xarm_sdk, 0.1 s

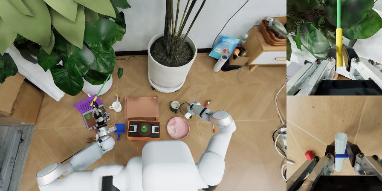R 523 -410 28, 23 -24 -94, 71 70 0, 22. L 475 398 495, 93 29 21, 28 -22 -93, 12. Camera 44 59 1506, 41 0 -91, -5 -100 -2
right.set_servo_cartesian([523.4, -410.4, 27.9, -180.0, 19.5, 134.4])
right.set_gripper_position(187)
left.set_servo_cartesian([475.2, 398.3, 495.4, -77.6, -16.8, -76.2])
left.set_gripper_position(104)

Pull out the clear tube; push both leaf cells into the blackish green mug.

right.set_servo_cartesian([525.3, -412.6, 25.7, -180.1, 19.6, 134.0])
right.set_gripper_position(4)
left.set_servo_cartesian([454.9, 422.3, 489.7, -77.8, -22.3, -71.7])
left.set_gripper_position(0)
